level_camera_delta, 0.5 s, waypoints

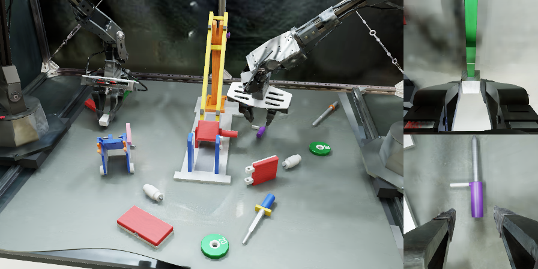R 151 536 855, 17 89 43, 91 2 -40, 34. L -263 555 900, -11 86 -49, 98 1 -20, 21. Camera 587, 0 56 83, 100 0 0

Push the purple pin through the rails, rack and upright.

R503528499500500498501 L500500500500500500479
